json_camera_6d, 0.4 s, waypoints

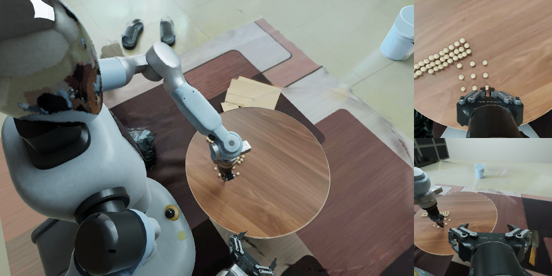R 160 309 848, 56 -22 80, 73 59 -34, 104. L 73 175 1214, 1 51 86, 43 77 -46, 9. Camera 1152, 0 -51 -86
{"right": {"position": [0.160, 0.309, 0.848], "rotation": [0.396, -0.772, -0.497, 0.727, 0.594, -0.344], "gripper": 0.104}, "left": {"position": [0.073, 0.175, 1.214], "rotation": [0.903, -0.373, 0.214, 0.430, 0.775, -0.464], "gripper": 0.009}}

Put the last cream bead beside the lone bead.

{"right": {"position": [0.160, 0.309, 0.848], "rotation": [0.396, -0.772, -0.497, 0.727, 0.594, -0.344], "gripper": 0.104}, "left": {"position": [0.074, 0.177, 1.218], "rotation": [0.902, -0.375, 0.215, 0.432, 0.773, -0.465], "gripper": 0.019}}
